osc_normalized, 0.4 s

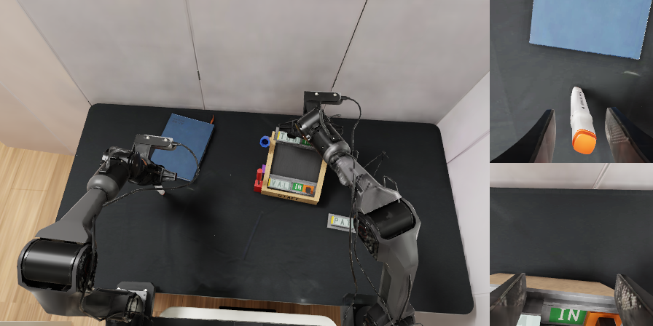R 485 -145 165, 46 -13 -88, -6 -99 11, 67. L 331 285 133, 26 -2 -97, -6 -100 0, 38. Camera -15 18 1012, 41 2 -91, 5 -100 1

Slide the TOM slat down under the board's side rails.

[-0.125, 0.009, -0.092, 0.003, 0.007, -0.013, -0.36, 0.000, 0.000, 0.000, -0.001, 0.001, 0.006, 0.25]
